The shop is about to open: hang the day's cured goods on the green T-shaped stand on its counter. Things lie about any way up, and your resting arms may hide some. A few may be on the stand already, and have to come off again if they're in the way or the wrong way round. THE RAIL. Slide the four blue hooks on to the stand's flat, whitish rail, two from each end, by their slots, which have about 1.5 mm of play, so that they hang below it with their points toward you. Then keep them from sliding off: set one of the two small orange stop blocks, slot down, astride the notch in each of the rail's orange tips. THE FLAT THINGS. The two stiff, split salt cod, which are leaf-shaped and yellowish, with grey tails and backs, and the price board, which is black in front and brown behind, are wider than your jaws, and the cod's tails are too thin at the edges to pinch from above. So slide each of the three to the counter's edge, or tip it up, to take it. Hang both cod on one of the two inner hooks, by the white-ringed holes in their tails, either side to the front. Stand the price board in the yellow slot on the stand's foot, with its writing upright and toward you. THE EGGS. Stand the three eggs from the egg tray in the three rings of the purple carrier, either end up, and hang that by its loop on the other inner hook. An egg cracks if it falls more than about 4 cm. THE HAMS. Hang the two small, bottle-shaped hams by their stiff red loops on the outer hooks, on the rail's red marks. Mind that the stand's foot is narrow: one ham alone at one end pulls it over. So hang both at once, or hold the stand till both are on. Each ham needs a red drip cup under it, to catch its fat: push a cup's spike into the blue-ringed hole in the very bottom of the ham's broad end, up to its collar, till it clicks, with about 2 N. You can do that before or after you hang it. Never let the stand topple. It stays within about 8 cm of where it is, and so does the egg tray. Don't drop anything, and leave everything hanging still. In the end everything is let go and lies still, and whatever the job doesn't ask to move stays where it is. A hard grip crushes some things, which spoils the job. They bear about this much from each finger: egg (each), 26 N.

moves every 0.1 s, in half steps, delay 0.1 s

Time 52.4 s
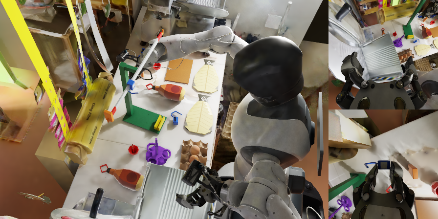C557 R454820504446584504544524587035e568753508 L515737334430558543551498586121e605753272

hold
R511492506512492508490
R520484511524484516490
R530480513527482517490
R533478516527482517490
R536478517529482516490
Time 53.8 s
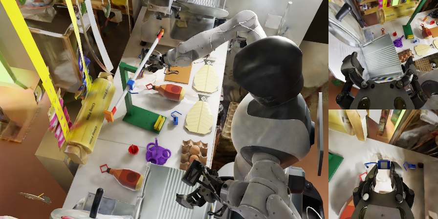C557 R475803515418552522505468595035e599747525 L515737334430558543551498586121e605753272

R545460522529484511490
R545458522531484511490
R545458522531486511490
R541454519529486511490
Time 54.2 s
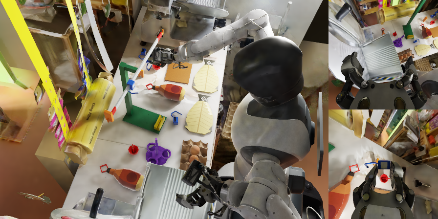C557 R482796518412541522498449586035e611749528 L515737334430558543551498586121e605753272

R540452517528484510490
R538448518531484511490
R538446518530486513490
R536446513529486511490
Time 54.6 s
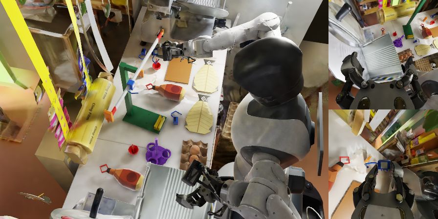C557 R490786521407530519492430571035e625756528 L515737334430558543551498586121e605753272

R533444512529486511490
R530438509530486513490
R527432506528486514490
R524430500530484513490
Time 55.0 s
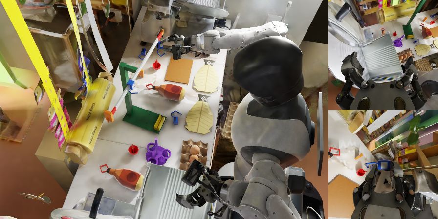C557 R496775523403519514490414551035e636767527 L515737334430558543551498586121e605753272

R523430499530484513490
R520428496530484513490
R518426492530484513490e517504495
R516424491530484513490e510494498
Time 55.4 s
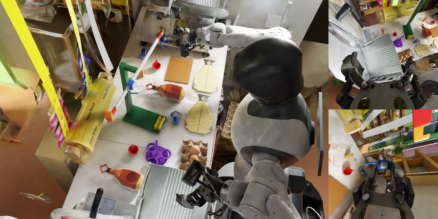C557 R501761521400509504493404529035e640773525 L515737334430558543551498586121e605753272

R512430488531484511490
R508428483531484511490
R506420478532482512490
R503448486519490509490
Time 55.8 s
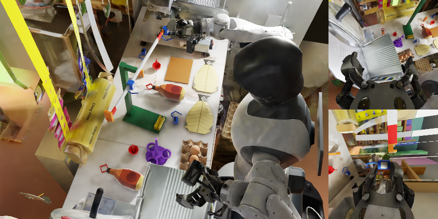C557 R503747517400502492498400505035e641772524 L515737334430558543551498586121e605753272

R502480499504498505490
hold
hold
hold
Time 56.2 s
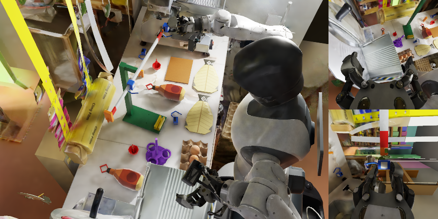C557 R503743516401499489501400500035e640771525 L515737334430558543551498586121e605753272

hold
R498498496
R496498491
R494498485501496502490
R496500486
R497504493
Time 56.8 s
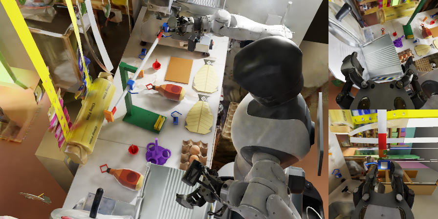C557 R503742515401498488502400500035e640770525 L515737334430558543551498586121e605753272

R496504491
R495504489
R495502485
R494502485
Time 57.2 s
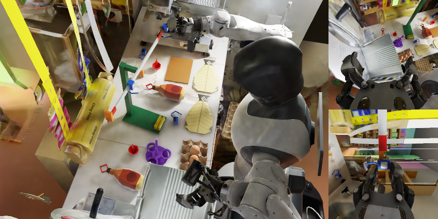C557 R502742514401498488502400500035e639769525 L515737334430558543551498586121e605753272

R495502485
R495504485
R495504483
R495504483
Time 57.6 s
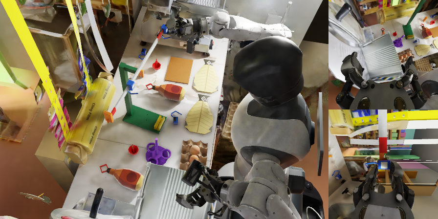C557 R501742512401498488502400500035e639769526 L515737334430558543551498586121e605753272

R495502485
R495504483
R494502485
R495502485
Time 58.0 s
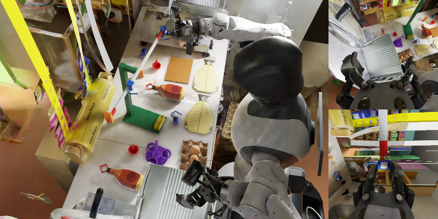C557 R500742510401498488502400500035e638768526 L515737334430558543551498586121e605753272

R495502485
R495502483
R495502483
R495502483
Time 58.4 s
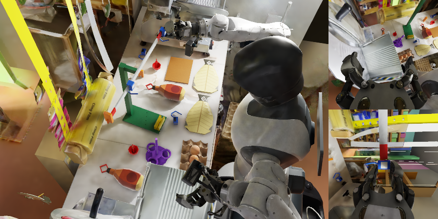C557 R499742508401498488502400500035e637767526 L515737334430558543551498586121e605753272

R494502485
R497502488
R499504494
R500504496
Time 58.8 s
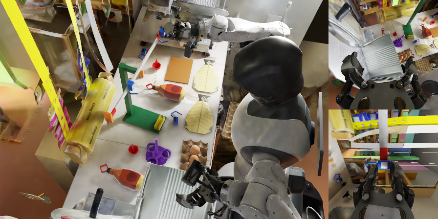C557 R499742506401498488502400500035e636766527 L515737334430558543551498586121e605753272

R498502496
R500502496
hold
hold
hold
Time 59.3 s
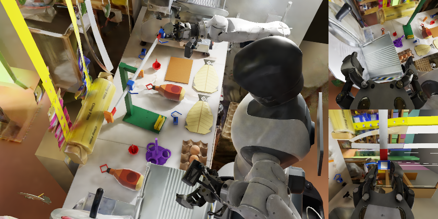C557 R499742506401498488502400500035e636765527 L515737334430558543551498586121e605753272

R488500472
R476500445
R471502428
R471504428
R471504428
